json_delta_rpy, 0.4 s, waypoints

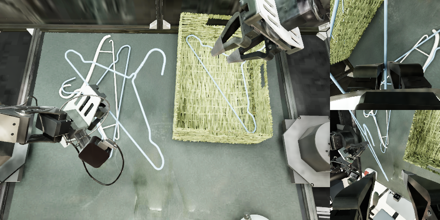R 120 -128 340, 1 64 -77, 7 -77 -64, 39. L 73 122 168, 37 -42 -83, -54 63 -56, 3. Camera -117 -18 710, 33 -1 -94, 1 -100 1

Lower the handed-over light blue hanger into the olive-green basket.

{"right": {"position": {"x": -22.4, "y": 13.7, "z": 4.1}, "rotation": {"roll": 4.3, "pitch": 3.3, "yaw": -1.9}, "grip": 0.78}, "left": {"position": {"x": 24.9, "y": -26.7, "z": 1.0}, "rotation": {"roll": -5.4, "pitch": -3.4, "yaw": -24.3}, "grip": 0.00}}
